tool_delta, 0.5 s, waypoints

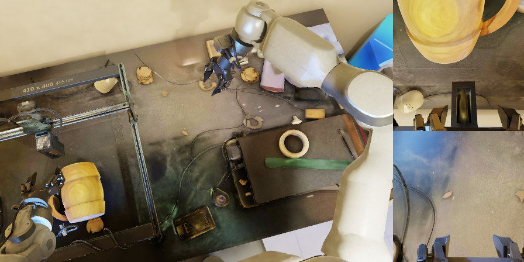R 43 966 469, -34 93 -17, -45 0 89, 58. L -446 937 181, -24 68 70, -95 -3 -30, 68. Camera 1163, 0 95 31, 100 0 0

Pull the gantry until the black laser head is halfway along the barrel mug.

R500500500500500500501 L460490499507475501500
